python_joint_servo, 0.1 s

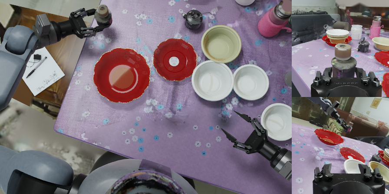R joints -101 37 47 112 22 23 -50, 318 -193 130, 40 85 -34, 89 -27 37, 68. L joints 58 -33 -19 -81 -44 1 45, 544 316 92, 66 -67 -35, -71 -70 1, 57. Camera 119 24 1186, 18 6 -98, 31 -95 0
right.servo_j([-1.762, 0.642, 0.824, 1.961, 0.387, 0.401, -0.872])
right.gripper.move(0.068)
left.servo_j([1.019, -0.570, -0.330, -1.407, -0.772, 0.018, 0.794])
left.gripper.move(0.057)

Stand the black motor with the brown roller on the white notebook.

right.gripper.move(0.067)
left.servo_j([1.019, -0.570, -0.336, -1.409, -0.776, 0.013, 0.794])
left.gripper.move(0.016)
